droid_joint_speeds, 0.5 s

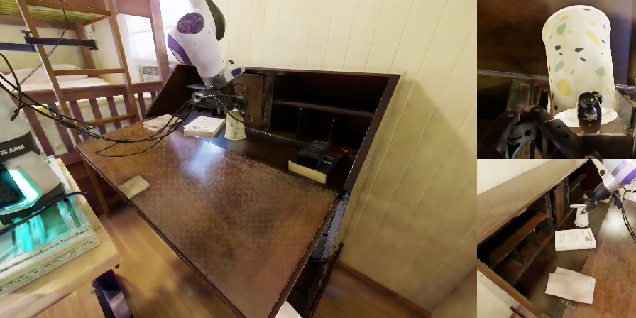R joints -4 19 -9 -126 95 162 -114, 612 -145 95, 61 14 -78, -23 97 -1, 65. Camera 71 -657 294, 65 59 -47, 67 -74 1

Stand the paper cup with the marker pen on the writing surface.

[0.00, 0.00, 0.00, 0.00, 0.00, 0.00, 0.00, 0.00]
